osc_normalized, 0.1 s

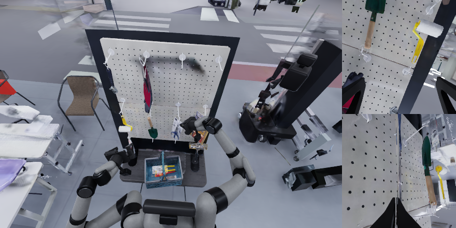R 477 -44 620, 48 62 -62, -79 62 1, 1. L 282 256 647, 93 -3 -36, -11 92 -36, 89. Camera -120 5 1356, 68 2 -73, 6 -100 3

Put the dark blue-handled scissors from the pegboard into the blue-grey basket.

[0.001, 0.000, 0.002, 0.000, 0.000, 0.000, 1.00, 0.000, 0.000, 0.000, 0.000, 0.000, 0.000, -0.98]
